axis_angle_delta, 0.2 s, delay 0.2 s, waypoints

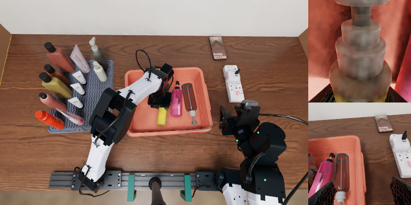R 247 -245 243, 90 8 -42, 6 -100 -6, 58. L 322 -23 28, -20 -23 -95, -11 -96 26, 41. Camera 53 30 802, 36 -1 -93, 1 -100 2

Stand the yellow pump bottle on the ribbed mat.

right position: 0.1 -0.1 0.0; rotation: 0.07 0.07 -0.99 0.2; gripper: 5.8
left position: 0.1 0.9 6.0; rotation: -0.17 -0.93 -0.33 0.6; gripper: 0.0
